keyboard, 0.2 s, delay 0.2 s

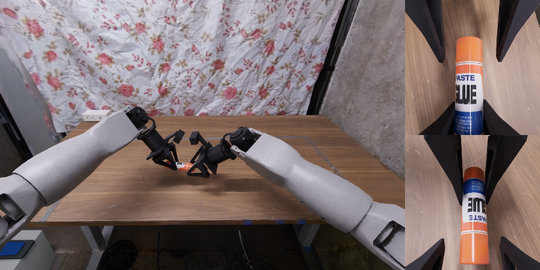R -36 461 538, -77 62 14, 18 0 98, 57. L -97 462 551, 57 82 -11, -19 -1 -98, 26. Base. Camera 549, 0 52 85, 100 0 0

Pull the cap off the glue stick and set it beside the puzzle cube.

R> r1 w1 x40 L> x26
